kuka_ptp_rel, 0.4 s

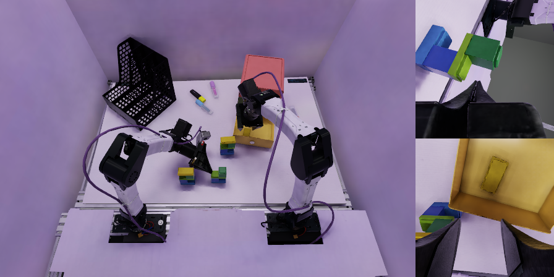R joints 24 106 92 -54 5 20, 372 -140 123, 38 7 -92, 7 -100 -5, 52. L joints -28 103 54 -18 68 -25, 189 18 94, -31 -88 -35, -9 -34 94, 0. Camera -185 8 952, 52 2 -86, 0 -100 -2

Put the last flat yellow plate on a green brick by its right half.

R: PTP_REL {A1 1.48, A2 2.25, A3 1.82, A4 -3.29, A5 3.44, A6 10.81}
R: GRIP(52.1)
